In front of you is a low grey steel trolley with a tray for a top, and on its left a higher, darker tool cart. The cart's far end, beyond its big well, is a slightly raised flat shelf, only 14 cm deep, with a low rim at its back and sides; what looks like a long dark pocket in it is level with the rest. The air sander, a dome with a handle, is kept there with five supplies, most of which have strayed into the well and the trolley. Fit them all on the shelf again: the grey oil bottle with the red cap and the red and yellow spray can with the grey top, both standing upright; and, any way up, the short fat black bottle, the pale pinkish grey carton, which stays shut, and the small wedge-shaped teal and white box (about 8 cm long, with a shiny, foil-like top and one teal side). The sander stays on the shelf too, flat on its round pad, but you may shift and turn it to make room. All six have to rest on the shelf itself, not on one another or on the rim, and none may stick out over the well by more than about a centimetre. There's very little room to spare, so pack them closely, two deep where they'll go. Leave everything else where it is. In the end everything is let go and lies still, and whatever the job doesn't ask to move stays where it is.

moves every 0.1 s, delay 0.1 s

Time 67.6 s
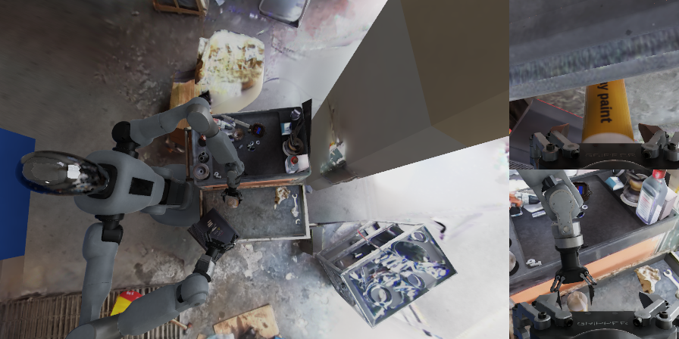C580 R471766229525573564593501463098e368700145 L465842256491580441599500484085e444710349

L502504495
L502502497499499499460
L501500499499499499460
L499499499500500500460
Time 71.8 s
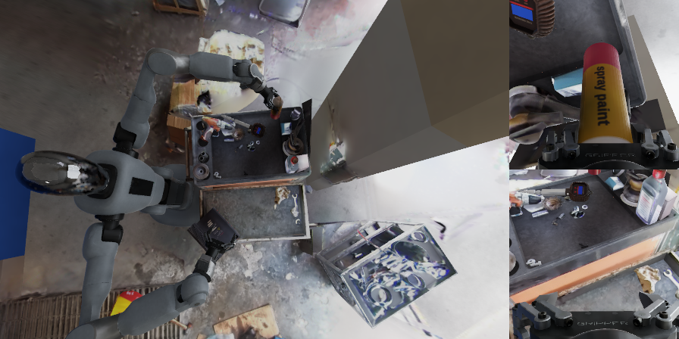C580 R471766229525573564593501463098e368700145 L538785390558580486524500597059e407692393

L501498498
hold
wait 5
L511503503
L521507505
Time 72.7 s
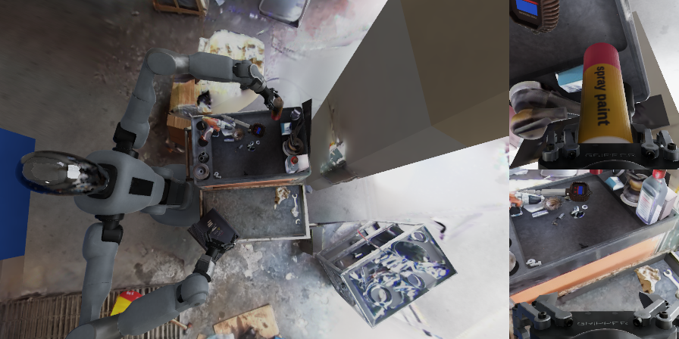C580 R471766229525573564593501463098e368700145 L540784389559580486524499597059e410692391

L527508506
L527507507500500499490
L524508506
L520510506
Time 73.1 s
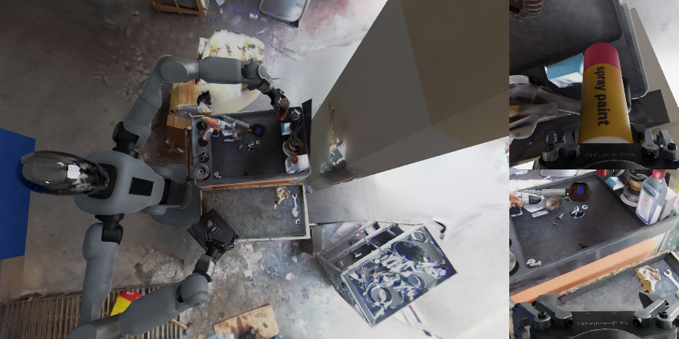C580 R471766229525573564593501463098e368700145 L549789390559579485525499597059e418697387

L513511504
L508510503
L503508502
L501505500
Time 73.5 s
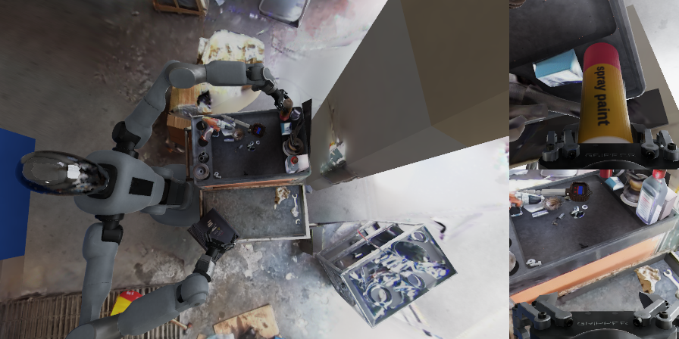C580 R471766229525573564593501463098e368700145 L553793392559579486524499597059e423701385

L501502500
L501502500
L500502501500500500522
L500500500500501500522
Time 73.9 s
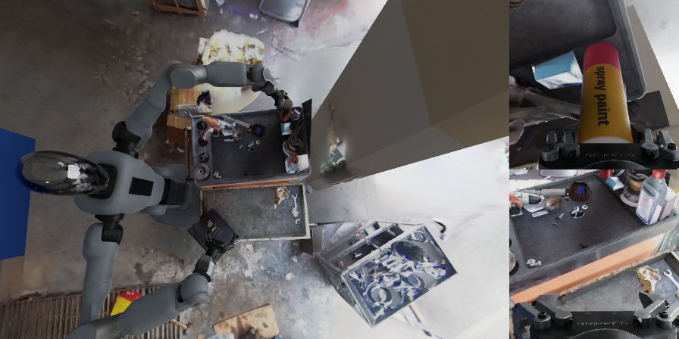C580 R471766229525573564593501463098e368700145 L553794391559579486525499597059e423702385

L500500500500500500520
L499502501500500500507
L498503500
L498503500
